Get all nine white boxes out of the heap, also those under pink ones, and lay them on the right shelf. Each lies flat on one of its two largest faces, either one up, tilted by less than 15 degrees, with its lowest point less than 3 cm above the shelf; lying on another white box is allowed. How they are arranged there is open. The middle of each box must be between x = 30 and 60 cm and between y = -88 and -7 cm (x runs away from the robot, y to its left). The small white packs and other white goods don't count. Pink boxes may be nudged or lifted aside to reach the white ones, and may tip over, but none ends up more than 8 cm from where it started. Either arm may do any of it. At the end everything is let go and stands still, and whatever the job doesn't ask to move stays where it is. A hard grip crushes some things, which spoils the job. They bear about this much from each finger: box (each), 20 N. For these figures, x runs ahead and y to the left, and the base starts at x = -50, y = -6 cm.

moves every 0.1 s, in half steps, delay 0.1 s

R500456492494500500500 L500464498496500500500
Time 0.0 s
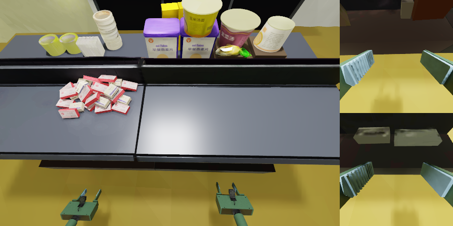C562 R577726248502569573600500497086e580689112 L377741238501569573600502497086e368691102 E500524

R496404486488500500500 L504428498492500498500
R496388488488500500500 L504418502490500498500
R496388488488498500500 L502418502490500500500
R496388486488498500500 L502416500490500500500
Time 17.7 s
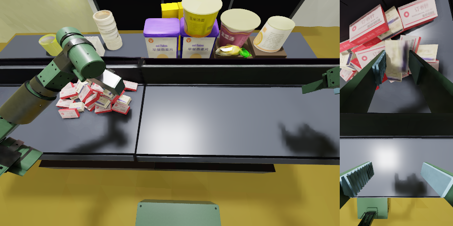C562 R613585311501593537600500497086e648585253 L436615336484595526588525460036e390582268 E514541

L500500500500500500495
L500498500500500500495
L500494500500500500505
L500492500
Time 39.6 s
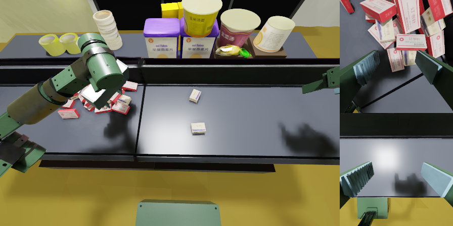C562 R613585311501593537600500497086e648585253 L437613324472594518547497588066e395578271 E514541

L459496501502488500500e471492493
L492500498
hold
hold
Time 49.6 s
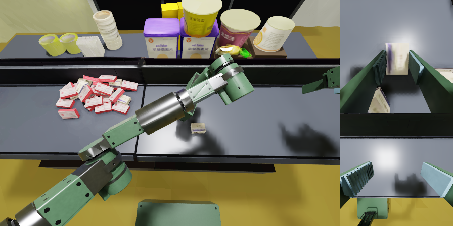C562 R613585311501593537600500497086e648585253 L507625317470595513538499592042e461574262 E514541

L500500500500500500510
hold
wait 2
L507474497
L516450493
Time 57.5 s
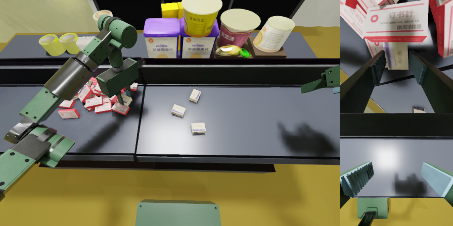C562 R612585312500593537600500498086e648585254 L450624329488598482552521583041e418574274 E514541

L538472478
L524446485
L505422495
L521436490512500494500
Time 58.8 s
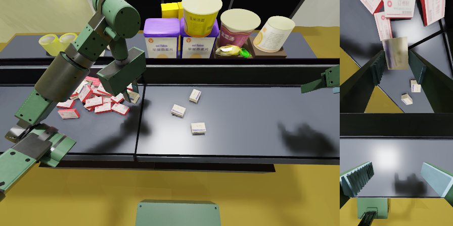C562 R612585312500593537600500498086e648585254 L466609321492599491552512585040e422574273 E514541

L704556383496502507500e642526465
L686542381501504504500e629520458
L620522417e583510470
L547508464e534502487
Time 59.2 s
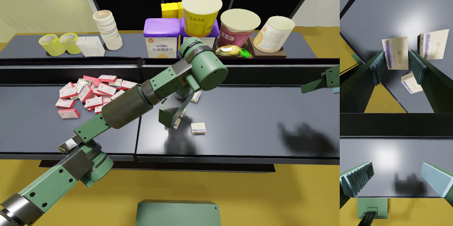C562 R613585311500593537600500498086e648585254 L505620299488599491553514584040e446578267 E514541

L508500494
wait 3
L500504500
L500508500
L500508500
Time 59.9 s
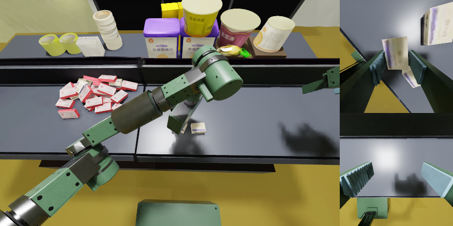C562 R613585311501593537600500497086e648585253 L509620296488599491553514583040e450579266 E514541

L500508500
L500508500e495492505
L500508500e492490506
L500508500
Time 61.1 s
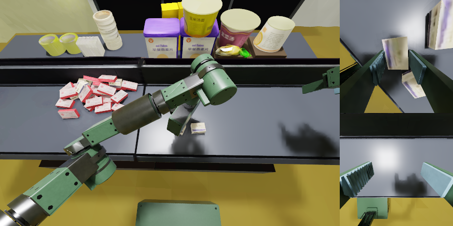C562 R613585311501593537600500497086e648585253 L508625297487599490553515584040e449580266 E514541

L500500500500500500515
L500500500500500500515
hold
hold
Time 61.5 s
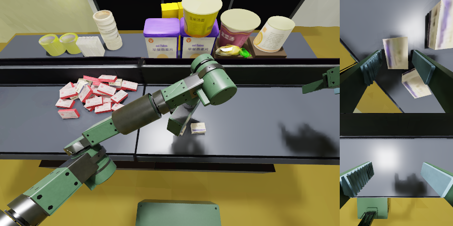C562 R613585311501593537600500497086e648585253 L508625297487599490553515584055e449579267 E514541

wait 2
L500460500
L502420500
L464420512503490495500
L427436522504480491500
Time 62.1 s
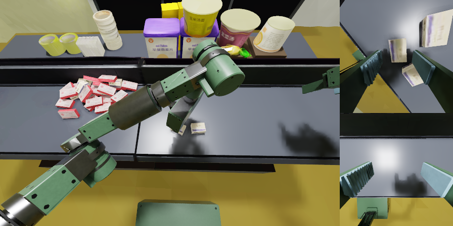C562 R613585311501593537600500497086e648585253 L507615297488599491552514584055e447575268 E514541

L414442528503476488500e407488530
L414444528503476488500e399480528
L411442529505476489500
L412442527505476489500
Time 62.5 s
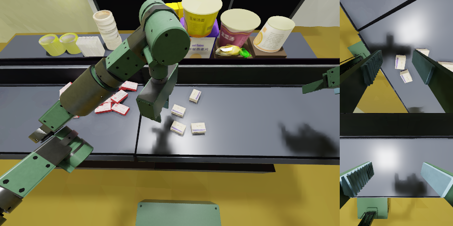C562 R613585311501593537600500497086e648585253 L490603302498600492537508593055e430573273 E514541

L414442527503476488500
L414442527503476488500e408466510
L411442529505476489500e402460508
L411440529504476491500
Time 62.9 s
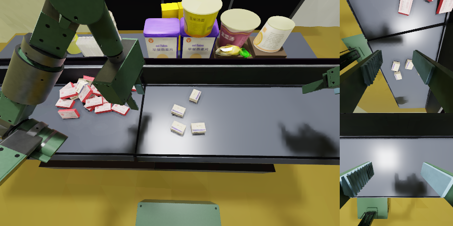C562 R613585311501593537600500497086e648585253 L471590308508600495520503598055e413569275 E514541

L449466517501486494500
L487492503
hold
hold
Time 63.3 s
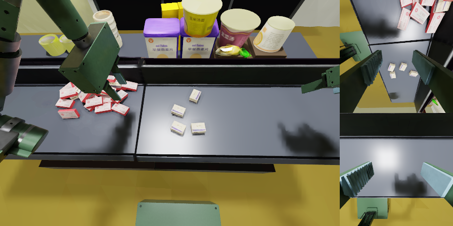C562 R612585312500593537600500498086e648585254 L461584311512599498511501599055e403566275 E514541

hold
L485508511499498498500e484504496
L438532539496488491500e443518487
L376560568494476482500e392534471
L318582586495466478500e355540451
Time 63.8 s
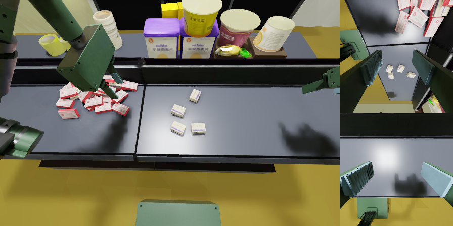C562 R613585311501593537600500497086e648585253 L453589317517598497507502600055e395569273 E514541

L271586586501460480500e341536431
L244578569508458483500e343526415
L244564544510460490500e360512411
L281544524511468498500e392500424
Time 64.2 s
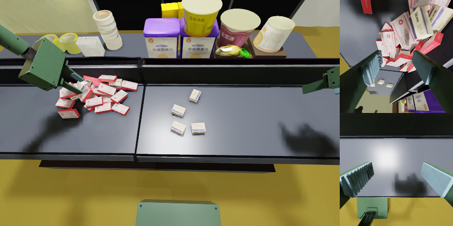C562 R613585311501593537600500497086e648585253 L405605333531595507479500598055e365575259 E514541

L361522507506480501500e437494453
L447506500502492500500e478498481
L492500500
hold
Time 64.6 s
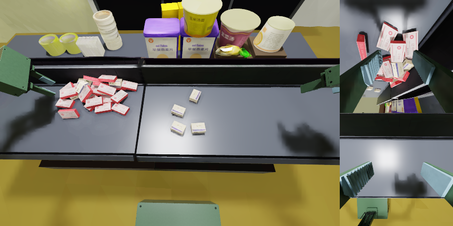C562 R612585312500593537600500498086e647585254 L378609334530594514465497594055e351575248 E514541

hold
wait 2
L504506501
L505512503
L503514503
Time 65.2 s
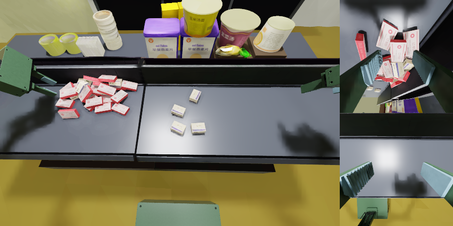C562 R612585312500593537600500498086e648585254 L379610335530594514466497594055e352575249 E514541

L503512503500502500500
L503512503
L503510503
L504508501
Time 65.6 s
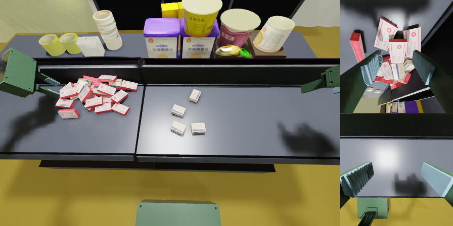C562 R612585312500593537600500498086e648585254 L380612335530594514467496594055e352576249 E514541

L504508501
L501508502
L501508502
L502508500
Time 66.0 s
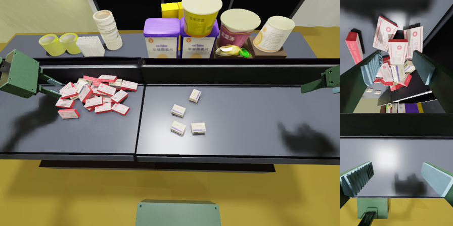C562 R612585312500593537600500498086e648585254 L381615336530594514467496594055e353578249 E514541

L502508500
L503508503502500500500
L503508503
L502510500
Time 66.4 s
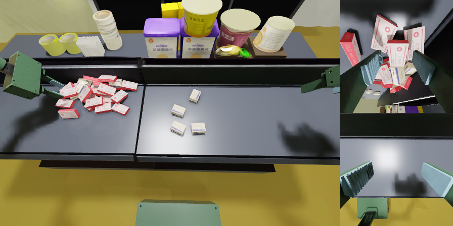C562 R612585312500593537600500498086e648585254 L382617336530594515467496594055e353579249 E514541

L501508502
L501506502
hold
hold
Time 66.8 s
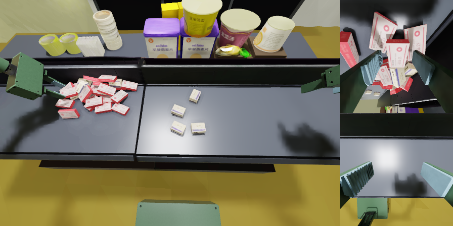C562 R612585312500593537600500498086e648585254 L382618336530594515467495594055e353579248 E514541

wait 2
L500502500
L500506500
L498510500
L498508500
L502506500
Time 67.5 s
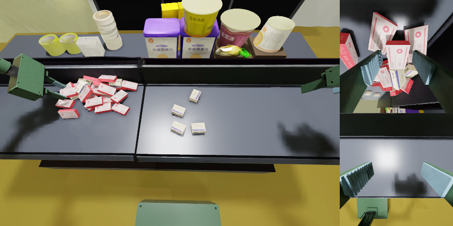C562 R612585312500593537600500498086e648585254 L382619336530594515467495594055e353580248 E514541

L504508501
L502508500
L502508500
L501504502
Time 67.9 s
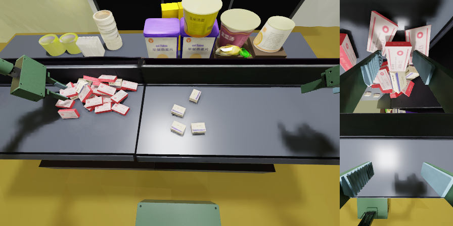C562 R612585312500593537600500498086e648585254 L383621337530594515467495594055e354581248 E514541

hold
hold
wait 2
L500500500500500500495
L500500500500500500495
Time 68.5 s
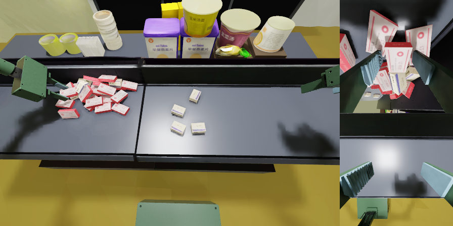C562 R612585312500593537600500498086e648585254 L383621337530594515467496594055e354581248 E514541

L500500500500500500491
L500500500500500500491
L500498500500500500491
L500498500500500500491
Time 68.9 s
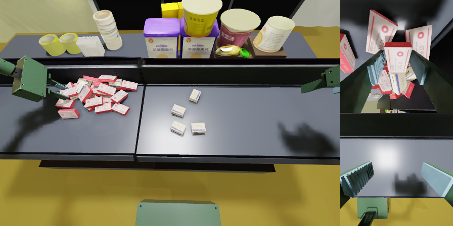C562 R612585312500593537600500498086e648585254 L383621337530594515467495594043e354581248 E514541

L500500500500500500491
L500500500500500500491
L500500500500500500495
L500500500500500500495
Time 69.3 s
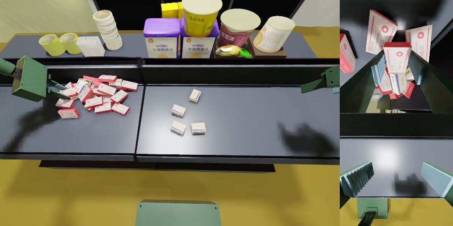C562 R612585312500593537600500498086e648585254 L383621337530594515467495594038e354581248 E514541

L500498500500500500495
L500496500500500500505
L500492500
L500486500
L500476500
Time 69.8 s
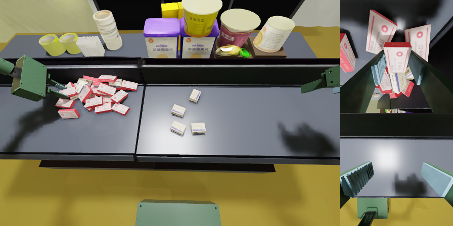C562 R612585312500593537600500498086e648585254 L383621337530594515467495594038e354580248 E514541

L500468500
L500454500
L500442500
L502444500
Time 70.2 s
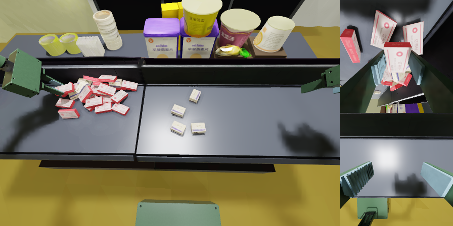C562 R612585312500593537600500498086e648585254 L383613337530594515467495594038e354577250 E514541

L501450502
L500472500
L500492500
hold
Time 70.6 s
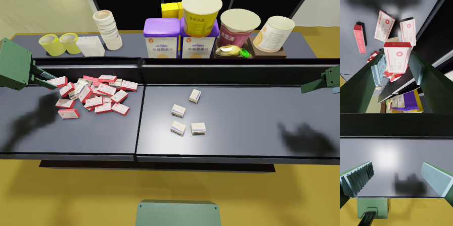C562 R612585312500593537600500498086e648585254 L383604337530594516467495594038e354572252 E514541

hold
L498500500e500500500
L494504499500508500500e503498503
L490510500500516502500e507496506
L484516500499520504500e510496509
L480518497499526506500e512496511
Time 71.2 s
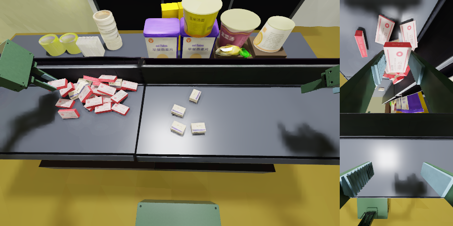C562 R612585312500593537600500498086e648585254 L382606337530594513473495596038e354572252 E514541

L479522495499530506500e512494511
L479524493497532503500e514494511
L479526491498534501500e515494514
L480524489498536501500e515492514
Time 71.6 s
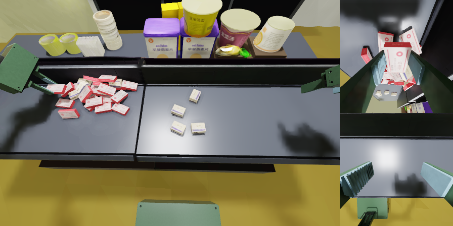C562 R612585312500593537600500498086e648585254 L376612335529596504500496600038e358571255 E514541

L481524485496538501500e517490514
L485520484496536499500e515492514
L488518483497532497500e514494511
L490516483497528497500e512494509
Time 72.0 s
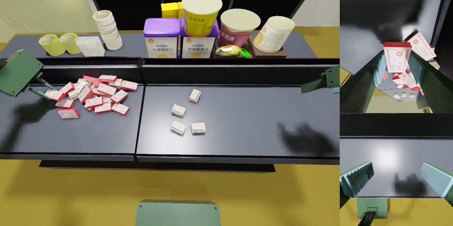C562 R612585312500593537600500498086e648585254 L373616332529596494525499597038e361570258 E514541

L493514486497524497500e510494509
L496510491499518498500e509494506
L497504495499508498500e505498503
Le501498502
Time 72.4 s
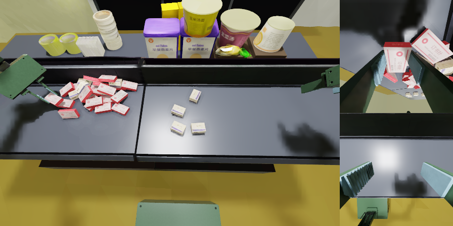C562 R612585312500593537600500498086e648585254 L371620329529595486543500590038e363569259 E514541

hold
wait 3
L500504500
L500508500
L500508500
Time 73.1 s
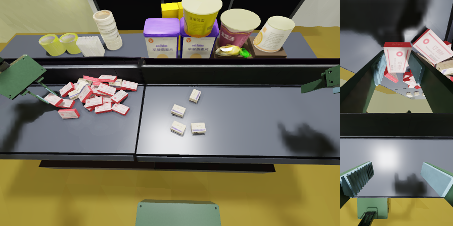C562 R612585312500593537600500498086e648585254 L371620329529595486543500590038e363569260 E514541

L502508500
L502510500
L500510500500502500500
L500508500
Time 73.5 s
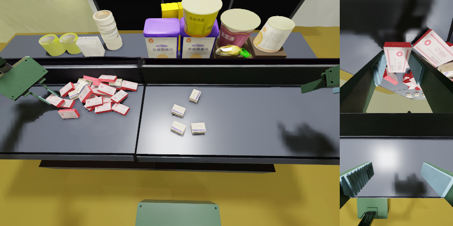C562 R612585312500593537600500498086e648585254 L371622329530594486543500590038e363569260 E514541

L500508500
L500506500
hold
hold
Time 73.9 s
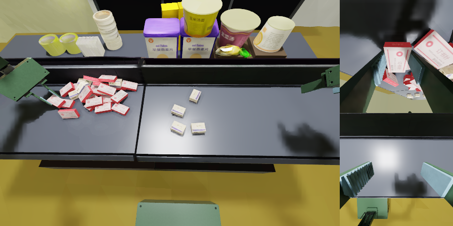C562 R612585312500593537600500498086e648585254 L371623329530594486544500590038e363570260 E514541

hold
hold
L500500500500500500514
L500500500500500500512
hold
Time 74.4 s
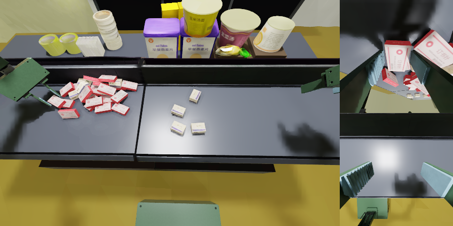C562 R612585312500593537600500498086e648585254 L371623329530594486544500590049e364570260 E514541

hold
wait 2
L491474504
L484450507
L490426506
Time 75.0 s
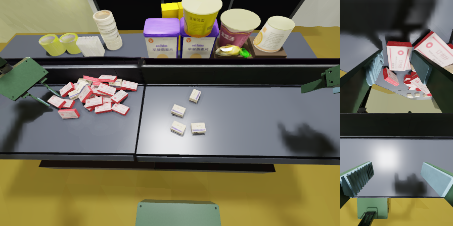C562 R612585312500593537600500498086e648585254 L370621329530594485544500590050e364567260 E514541

L499410504
L500446502
L500486500
hold
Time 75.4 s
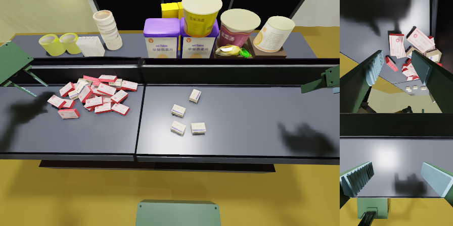C562 R612585312500593537600500498086e648585254 L369607330530595486544500590050e364559262 E514541

hold
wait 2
L511502507507508497500e499508498
L540508524521526489500e496528493
L574512536538544480500e495548486
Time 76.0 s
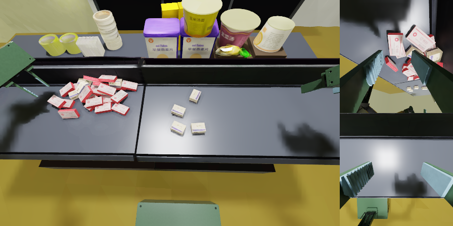C562 R612585312500593537600500498086e648585254 L371608332531594488549495587050e364562262 E514541

L594508538547554476500e492562480
L596502527547554476500e493560478
L585496516541544481500e493554478
L554496506527528488500e495536485
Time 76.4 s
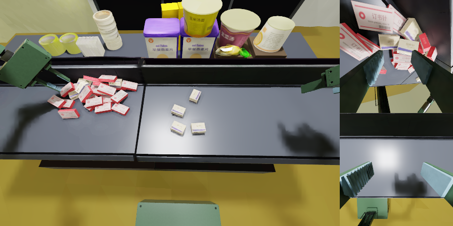C562 R612585312500593537600500498086e648585254 L389609338544590503572463558050e363571259 E514541

L521500499509510496500e497514493
hold
hold
hold
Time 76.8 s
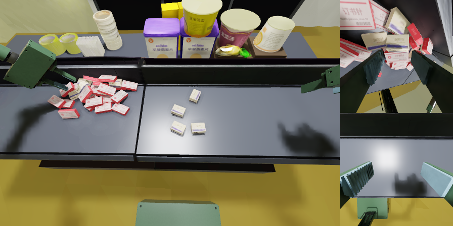C562 R612585312500593537600500498086e648585254 L396609339549587508576453544050e362576257 E514541

hold
L503504503507502504519
L505508505512504509519
L503508503508504508505
L503506503509504506500
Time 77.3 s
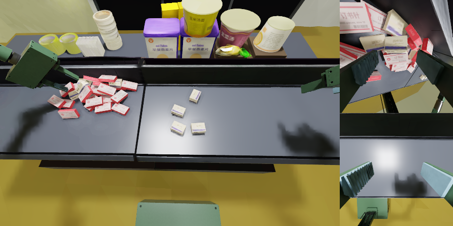C562 R612585312500593537600500498086e648585254 L397609340547588511578453541069e362578256 E514541

L505506503511504507500
L505508503510504509500
L501504502505502505500
L502504500
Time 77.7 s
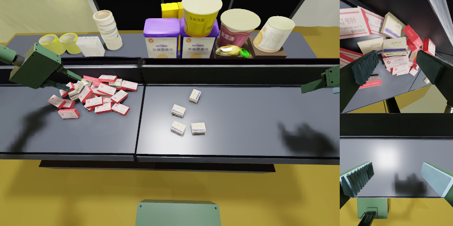C562 R612585312500593537600500498086e648585254 L398610341543589516582454535069e361581254 E514541

L504508501
L504508501
L502508500
L501508502
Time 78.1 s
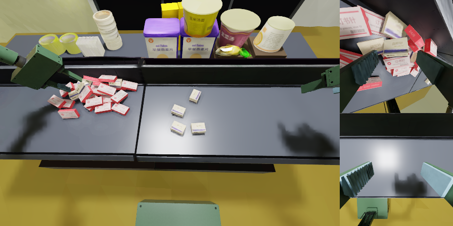C562 R612585312500593537600500498086e648585254 L398612341542589517582455535069e361581254 E514541

L503508503
L504508501
L502506500
hold
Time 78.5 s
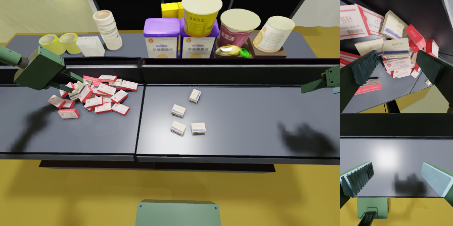C562 R612585312500593537600500498086e648585254 L399613341542589517582455535069e361582253 E514541

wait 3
L502502500
L506506499
L506508499
L504508501
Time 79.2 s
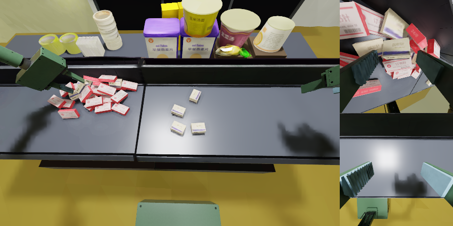C562 R612585312500593537600500498086e648585254 L399614341542589517582455535069e362583253 E514541

L504504501
L504504501
L502506500
L502508500
